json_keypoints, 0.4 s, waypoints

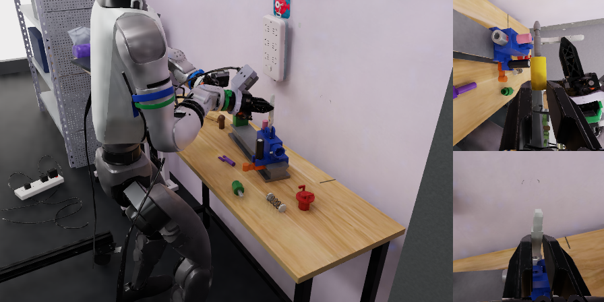R 319 -5 188, 97 2 -26, 0 -100 -6, 11. L 249 101 166, 51 -80 -31, 1 -35 94, 14. Camera -87 -875 585, 28 83 -48, 95 -32 0
{"right": {"points": [203.3, -6.9, 218.4, 319.2, 10.8, 188.5, 319.3, -20.5, 186.6]}, "left": {"points": [187.7, 198.0, 202.7, 248.9, 95.4, 182.1, 248.7, 107.5, 149.9]}}

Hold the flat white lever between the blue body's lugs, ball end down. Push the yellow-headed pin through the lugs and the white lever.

{"right": {"points": [203.8, -6.6, 211.3, 319.7, 5.7, 181.1, 319.8, -14.3, 179.9]}, "left": {"points": [187.7, 198.0, 202.7, 248.9, 98.0, 175.3, 248.7, 105.0, 156.6]}}
